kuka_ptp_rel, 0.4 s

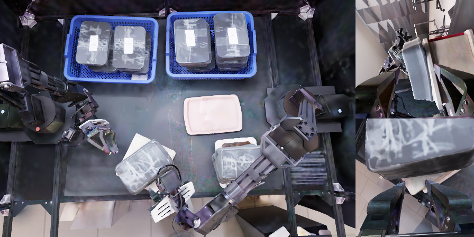R joints 41 38 -28 -46 74 119, -265 54 129, 41 56 -72, 49 -80 -34, 31. L joints 16 9 69 -101 84 -92, -145 199 134, -89 -46 -5, 12 -13 -98, 59. Camera -208 -14 952, 20 -1 -98, -3 -100 1

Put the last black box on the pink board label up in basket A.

R: PTP_REL {A1 0.03, A2 -0.09, A3 0.25, A4 -0.10, A5 -0.27, A6 0.50}
R: GRIP(30.1)
L: PTP_REL {A1 -0.19, A2 2.65, A3 0.26, A4 -1.26, A5 2.01, A6 -0.65}
L: GRIP(59.8)
